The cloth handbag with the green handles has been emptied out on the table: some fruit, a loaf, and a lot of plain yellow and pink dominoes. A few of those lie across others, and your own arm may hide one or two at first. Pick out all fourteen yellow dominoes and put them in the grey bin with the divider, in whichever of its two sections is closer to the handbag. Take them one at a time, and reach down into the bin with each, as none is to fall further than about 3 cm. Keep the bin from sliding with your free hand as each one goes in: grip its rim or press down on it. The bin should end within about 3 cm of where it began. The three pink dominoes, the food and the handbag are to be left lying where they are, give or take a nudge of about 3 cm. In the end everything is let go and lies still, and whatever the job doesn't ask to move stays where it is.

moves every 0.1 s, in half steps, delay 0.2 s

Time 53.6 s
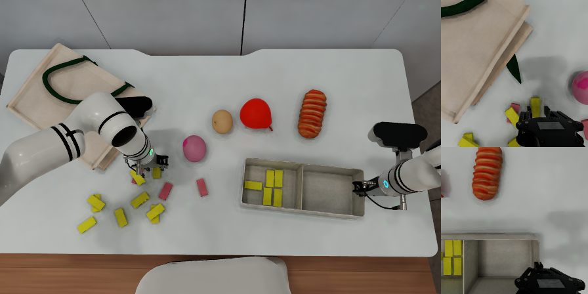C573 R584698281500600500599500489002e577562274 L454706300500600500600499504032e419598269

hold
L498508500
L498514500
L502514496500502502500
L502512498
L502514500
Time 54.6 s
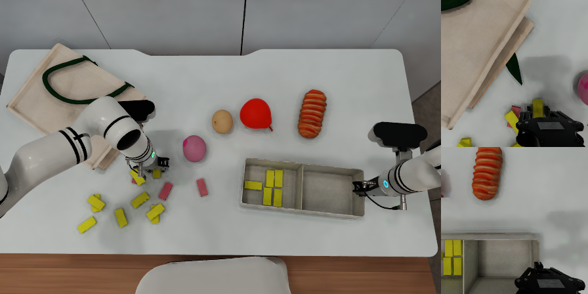C573 R584698281500600500599500489002e577562274 L454711300499600500600501503032e421600268

hold
hold
L500500500500500500468
L500500500500500500468
L500500500500500500481
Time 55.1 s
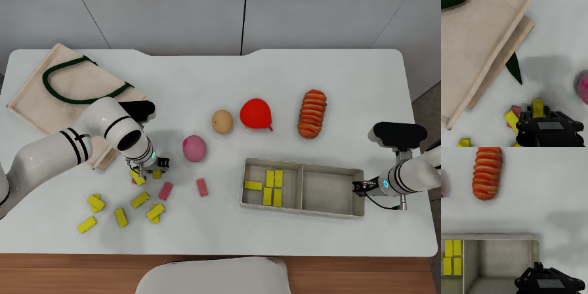C573 R584698281500600500599500489002e577562274 L454711300499600500600501503026e421600268

L500498500500500500482
L504482500500500498482
L508464501500500498482
L532448501502502496490
L556440498504502494490
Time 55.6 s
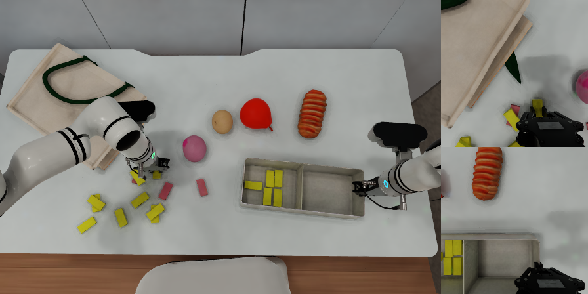C573 R584698281500600500599500489002e577562274 L455709299500600500600500503019e420599269

L576436498504504494490
L582434499504504494490
L584442499504506494490
L577452496504506494490
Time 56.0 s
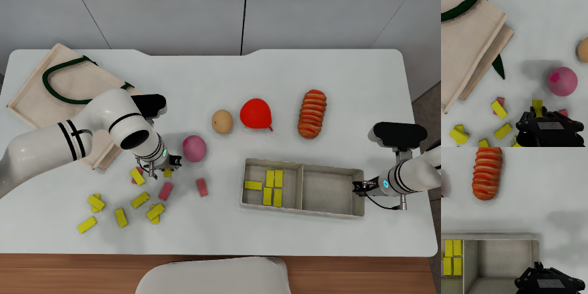C573 R584698281500600500599500489002e577562274 L466697298503600502600497502019e421594271

L571462492505504492490e527496508
L569468491505504492490e528502506
L565476491502504494490
L571476492502504494490
